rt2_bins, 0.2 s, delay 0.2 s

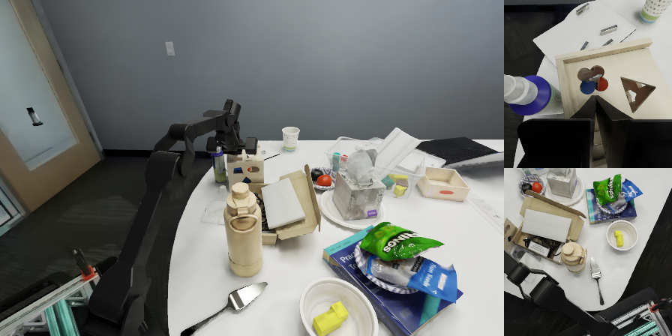R 556 297 145, 50 35 -79, 59 -81 1, 0. Camera 38 -328 573, 59 61 -52, 70 -71 -4

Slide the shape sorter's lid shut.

0 127 127 145 131 123 128 255
